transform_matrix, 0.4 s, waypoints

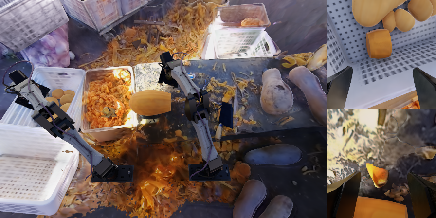R 514 -46 324, 42 1 -91, -23 -97 -12, 66. L 380 684 355, 25 53 -81, 94 -32 9, 87. Camera -148 -10 1193, 49 -1 -87, -1 -100 0
right matrix: 0.879 -0.228 0.419 0.514 -0.257 -0.966 0.013 -0.046 0.402 -0.119 -0.908 0.324; gripper: 0.066
left matrix: 0.207 0.945 0.254 0.380 0.790 -0.315 0.526 0.684 0.577 0.092 -0.811 0.355; gripper: 0.087

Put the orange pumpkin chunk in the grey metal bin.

right matrix: 0.890 -0.232 0.392 0.510 -0.249 -0.969 -0.007 -0.045 0.381 -0.092 -0.920 0.315; gripper: 0.067
left matrix: 0.208 0.945 0.253 0.379 0.789 -0.315 0.527 0.684 0.578 0.090 -0.811 0.355
